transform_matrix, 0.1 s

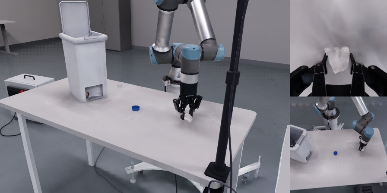R 334 505 20, 0 -1 -100, -100 10 0, 40. Camera 993 1314 536, -45 -81 -38, -87 48 0
matrix: -0.095 -0.995 0.000 0.334 -0.995 0.095 -0.009 0.505 0.009 0.000 -1.000 0.020; gripper: 0.040

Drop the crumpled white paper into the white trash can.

matrix: -0.109 -0.994 0.003 0.344 -0.994 0.109 -0.002 0.502 0.002 -0.003 -1.000 0.029; gripper: 0.000
